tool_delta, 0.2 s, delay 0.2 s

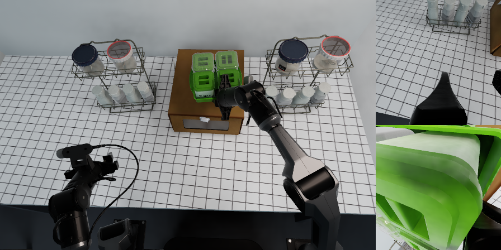R 37 694 451, -36 80 48, -1 51 -86, 7. L -331 660 233, -13 70 70, 99 1 17, 59. Camera 915, -8 89 45, 100 9 0

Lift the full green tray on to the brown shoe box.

R507497534501502502493 L500500500500500500501
